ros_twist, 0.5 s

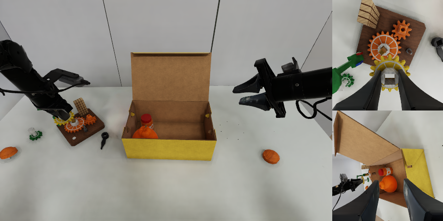R 385 -215 197, 50 66 -55, -19 -54 -82, 35. L 419 316 104, 18 -7 -98, -44 -90 -2, 23. Camera 15 -16 491, 73 1 -68, -1 -100 -2

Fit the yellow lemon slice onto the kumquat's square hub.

right_twist: {linear: {x: 0.000, y: 0.000, z: 0.000}, angular: {x: 0.00, y: 0.00, z: 0.00}}
right_gripper: {position: 0.034}
left_twist: {linear: {x: 0.081, y: -0.068, z: -0.037}, angular: {x: 0.01, y: 0.06, z: -0.29}}
left_gripper: {position: 0.000}
